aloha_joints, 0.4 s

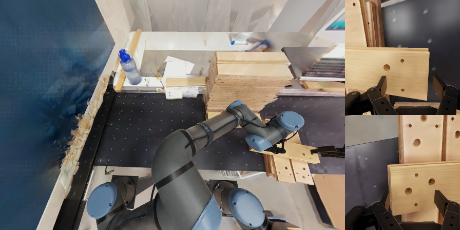R joints -147 -113 -94 -75 100 -228, 240 -819 117, 4 26 -96, 18 95 27, 73. L joints -148 -138 -58 -63 80 130, 294 -510 116, -4 -25 -97, 17 95 -25, 75. Camera 116 -3 811, 44 3 -90, 4 -100 -1
[-2.586, -2.415, -1.006, -1.095, 1.397, 2.268, 0.86, -2.559, -1.975, -1.633, -1.305, 1.749, -3.983, 0.83]

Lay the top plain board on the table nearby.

[-2.479, -2.261, -1.210, -1.054, 1.388, 2.316, 0.85, -2.390, -1.873, -1.708, -1.305, 1.764, -3.874, 0.83]
